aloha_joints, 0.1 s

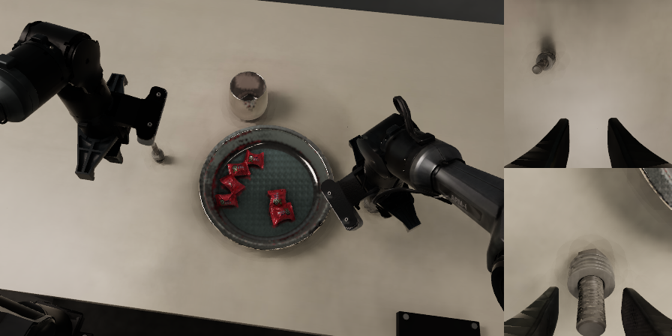R joints 29 103 -55 -16 49 -85, 284 -195 53, 13 -20 -97, 83 56 -1, 44. L joints -6 92 -64 -2 68 80, 274 228 132, -1 0 -100, -100 4 1, 27. Camera -13 -19 741, 42 6 -91, 13 -99 0
[-0.112, 1.612, -1.122, -0.027, 1.194, 1.394, 0.27, 0.512, 1.802, -0.955, -0.271, 0.849, -1.476, 0.44]

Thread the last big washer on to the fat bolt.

[-0.112, 1.612, -1.122, -0.027, 1.194, 1.394, 0.27, 0.520, 1.796, -0.959, -0.267, 0.860, -1.474, 0.50]
